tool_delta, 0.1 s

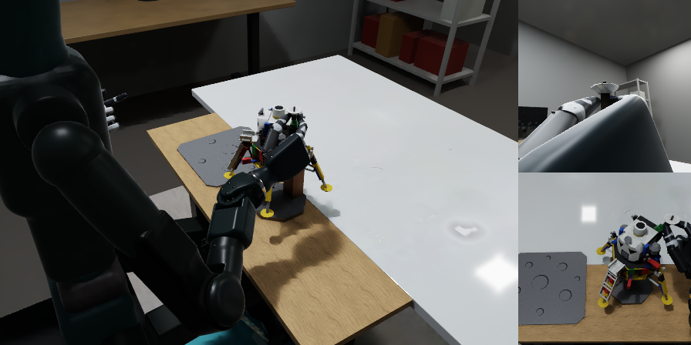R 75 447 840, 20 -61 77, 97 4 -23, 9, tips -31 67 212, -23 95 205, -28 67 143, -46 80 131, -69 90 130. L -377 487 1029, 76 -65 4, 38 49 78, 68, tips 2 46 219, -3 132 213, 16 74 153, 34 84 140, 58 94 142. Camera 747, 0 58 81, 100 1 0

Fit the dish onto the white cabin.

R496498500493500501491t500500500m500500500 L500500500500500500504t500501500i500499500
